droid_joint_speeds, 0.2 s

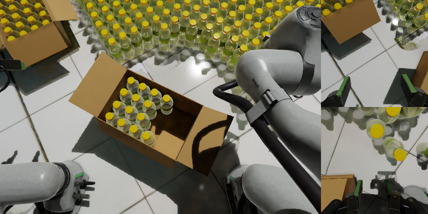R joints -12 -36 20 -155 14 119 27, 340 -331 243, -2 1 -100, -47 -88 0, 45. L joints 6 -62 7 -161 1 125 10, 343 445 370, 44 -2 -90, 3 -100 4, 90. Camera 57 -47 925, 28 3 -96, 2 -100 -3

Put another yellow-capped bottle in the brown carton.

[-0.21, 0.14, -0.21, -0.10, -0.14, 0.23, -0.31, 0.50, 0.00, 0.00, 0.00, 0.00, 0.00, 0.00, 0.00, 0.01]
